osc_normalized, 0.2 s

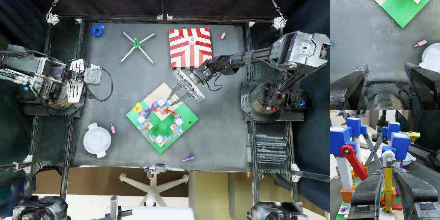R -53 -36 198, -69 72 -3, 72 69 11, 12. L -10 257 213, 0 -35 -94, -100 0 0, 56. Camera -218 -22 935, 18 1 -98, 3 -100 0

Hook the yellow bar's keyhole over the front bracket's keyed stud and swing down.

[-0.010, -0.009, 0.001, -0.081, 0.091, -0.001, 1.00, 0.000, 0.000, 0.000, 0.000, 0.000, 0.000, -0.87]
